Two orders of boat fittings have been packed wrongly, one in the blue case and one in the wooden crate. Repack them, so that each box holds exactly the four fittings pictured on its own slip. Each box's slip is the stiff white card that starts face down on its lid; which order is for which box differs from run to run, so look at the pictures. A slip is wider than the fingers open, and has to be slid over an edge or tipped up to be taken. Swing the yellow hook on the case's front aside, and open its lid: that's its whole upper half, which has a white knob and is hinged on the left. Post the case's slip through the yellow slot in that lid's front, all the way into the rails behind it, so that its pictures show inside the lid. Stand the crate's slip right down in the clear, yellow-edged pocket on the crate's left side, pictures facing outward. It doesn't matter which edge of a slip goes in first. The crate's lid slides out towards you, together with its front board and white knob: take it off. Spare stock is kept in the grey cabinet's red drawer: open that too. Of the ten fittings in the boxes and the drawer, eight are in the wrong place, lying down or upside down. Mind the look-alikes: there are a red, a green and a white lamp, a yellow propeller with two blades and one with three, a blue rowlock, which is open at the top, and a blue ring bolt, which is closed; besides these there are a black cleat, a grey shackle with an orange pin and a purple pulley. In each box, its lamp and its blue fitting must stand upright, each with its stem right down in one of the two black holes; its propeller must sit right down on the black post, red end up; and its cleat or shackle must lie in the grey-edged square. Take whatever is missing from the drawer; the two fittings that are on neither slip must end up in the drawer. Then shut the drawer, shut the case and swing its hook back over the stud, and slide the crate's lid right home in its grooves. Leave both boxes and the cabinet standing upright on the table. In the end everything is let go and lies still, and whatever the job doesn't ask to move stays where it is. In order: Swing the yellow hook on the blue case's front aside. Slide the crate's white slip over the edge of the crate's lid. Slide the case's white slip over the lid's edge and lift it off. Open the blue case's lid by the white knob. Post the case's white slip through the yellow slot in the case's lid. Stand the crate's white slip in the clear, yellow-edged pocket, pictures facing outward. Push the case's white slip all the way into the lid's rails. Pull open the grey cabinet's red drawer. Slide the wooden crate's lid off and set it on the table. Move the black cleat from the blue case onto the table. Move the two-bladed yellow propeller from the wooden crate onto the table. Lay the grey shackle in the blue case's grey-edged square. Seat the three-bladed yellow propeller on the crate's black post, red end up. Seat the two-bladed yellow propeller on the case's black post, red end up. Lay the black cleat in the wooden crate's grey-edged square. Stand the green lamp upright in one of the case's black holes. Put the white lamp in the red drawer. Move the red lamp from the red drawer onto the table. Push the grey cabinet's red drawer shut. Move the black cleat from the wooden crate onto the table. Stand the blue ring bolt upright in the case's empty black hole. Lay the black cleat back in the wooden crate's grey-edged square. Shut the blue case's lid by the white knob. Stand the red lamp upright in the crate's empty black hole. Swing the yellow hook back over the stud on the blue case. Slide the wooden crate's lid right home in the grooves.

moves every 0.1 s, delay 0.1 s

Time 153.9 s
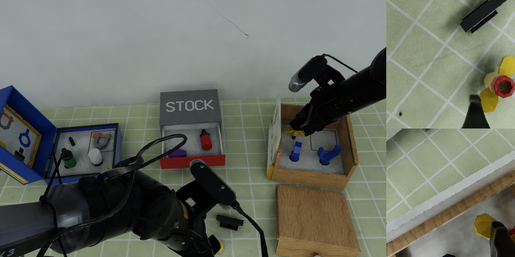C548 R549631362463584539570497572019 L501634304527595517561497421049

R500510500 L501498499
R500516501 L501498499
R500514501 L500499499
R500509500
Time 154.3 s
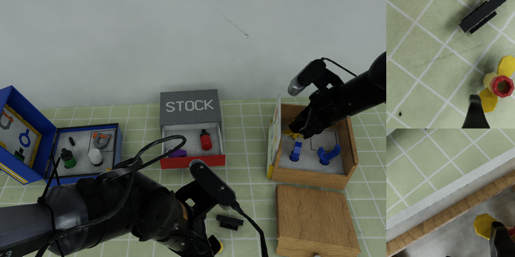C548 R549634362463584539570497572019 L502634304528594518561497421049

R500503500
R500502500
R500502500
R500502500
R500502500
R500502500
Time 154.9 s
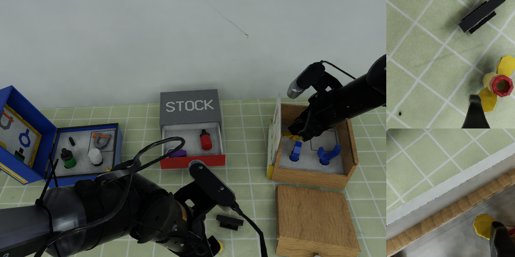C548 R549635362463584539569497572019 L501634304528594518561497421049

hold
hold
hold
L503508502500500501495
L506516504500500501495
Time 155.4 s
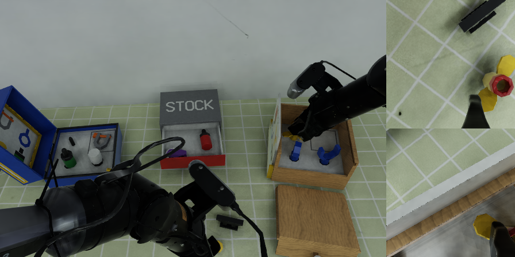C548 R549635362463584540570497572019 L502634304528594519561497421048

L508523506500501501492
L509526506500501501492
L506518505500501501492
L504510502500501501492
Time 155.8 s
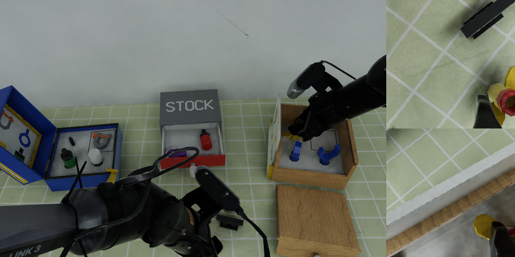C548 R549635362463584540570497572019 L503640305528594519561498421037

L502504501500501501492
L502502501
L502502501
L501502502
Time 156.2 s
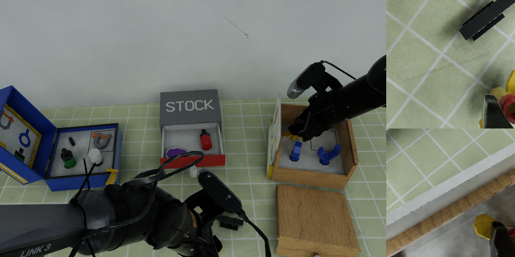C548 R549635362463584540570497572019 L504641305527594519560498420028

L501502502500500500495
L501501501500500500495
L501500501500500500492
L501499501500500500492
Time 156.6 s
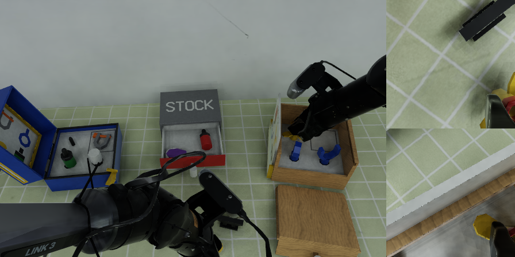C548 R549635362463584540570497572019 L504642305527595518560498420022

L500500500500500500492
L499500500500500500492
L499500499500500500495
L499500499500500500495
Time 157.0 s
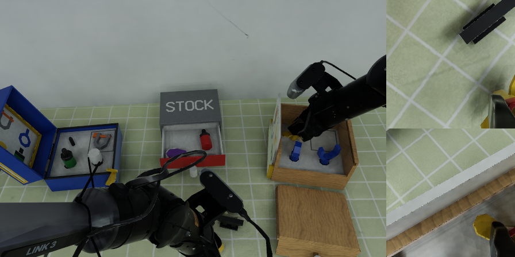C548 R549635362463584540570497572019 L505642306527594519560498420019

L499490499500500500506
L499479499
L499471499
L499468499
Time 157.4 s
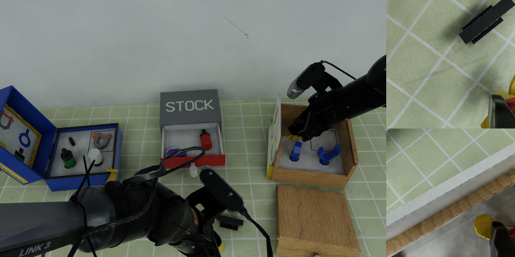C548 R549635362463584540570497572019 L504639305527594519560499420019

L499478499
L499488498
L499495498
L499496499
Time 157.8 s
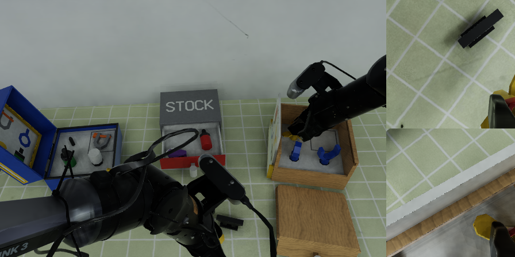C548 R549635362463584540570497572019 L504633306527594519560499420019

L500496499
L500496499
L500496499
L500498499
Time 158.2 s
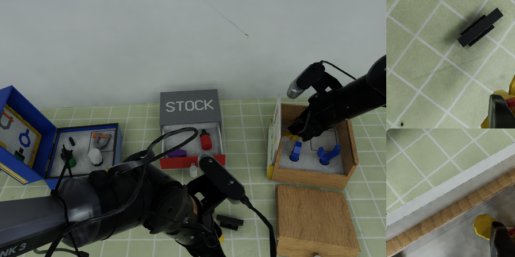C548 R549635362463584540570497572019 L504632305527594518560498420019

hold
hold
hold
R501501500499500500514 L487499513499494501500
R501501500499500500510 L474498525497488503500
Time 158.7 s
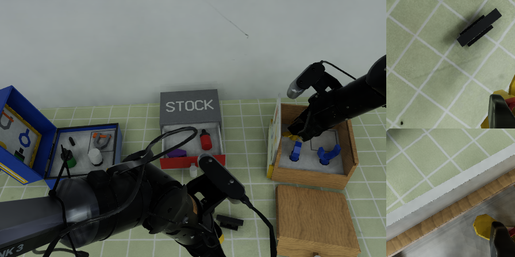C548 R549635362463584540570497572019 L504632305527594519560498420019

R500501499499499500506 L458496543496479503500
R499497497 L449496555496472502500
R504485493 L446497560497469500500
R510475488 L446496561497468498500
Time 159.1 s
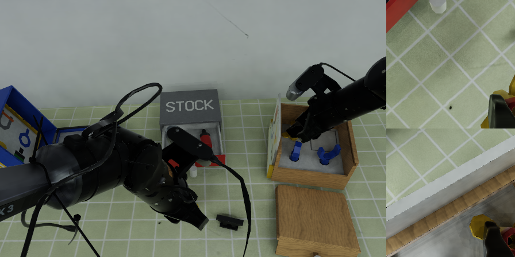C548 R549636363464584540570496571029 L494629317522595521574498433019

R511467475500506505500 L450495557499471497500
R508463463500513511500 L452495553500473496500
R489470451499513513505 L457496546500477496500
R472474446499510514505 L460498540500480496500
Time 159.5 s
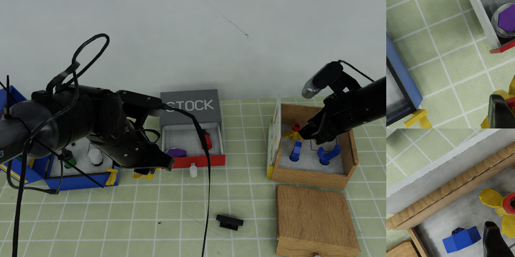C548 R552628353462583541574500567030 L475626340516594529593495464019

R453482446499498509506 L465499533500483497500
R439488447498487505500 L467500528500485497500
R433494449498477499505 L469500524500486497500
R432498448498472496500 L468500523500487498500
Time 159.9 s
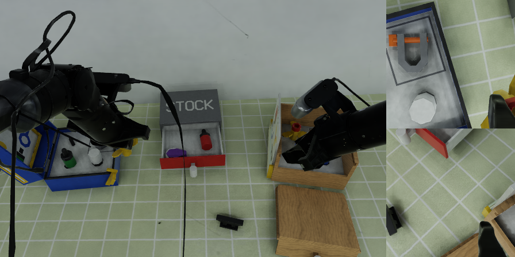C548 R541624338456581539573507568036 L465624351513594533598494480019

R436506446497468489506 L466500522500488498500
R439511446496465485505 L464501521500488499500
R456524459495470476507 L456501519499488501500
R472537469495476470505 L451502518499488502500
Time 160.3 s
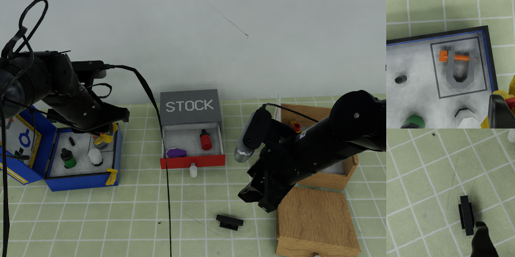C548 R518627319455587519541502591044 L452622359509593536600492495019

R495538488496490471500 L445502514498489503500
R511534502498501475500 L442503511497490505500
R512518507499505486500 L457510506497493504500
R507506505500504493500 L473518502497496503500
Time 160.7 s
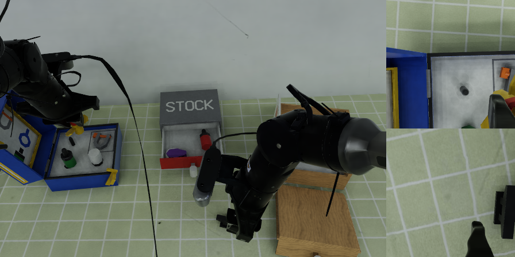C548 R516639313481598510528496596047 L436622364501593536600496507019

R501499501 L487517500498498501500
R500497501 L494512501
R500497500 L496507501
R499497500 L497506501
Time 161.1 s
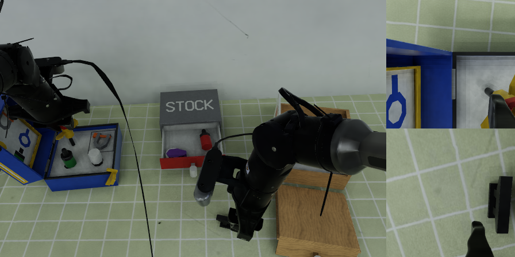C548 R518640314485598510530495595047 L431625364499594534600497509019

R499498500 L497506501
L497506501
L497506501
L498504500
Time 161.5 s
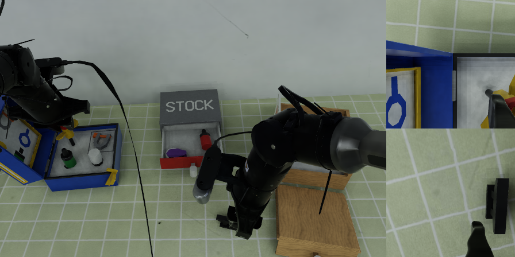C548 R517639315485598510530495595047 L431625365499594534600497509019

L498502500
hold
hold
hold
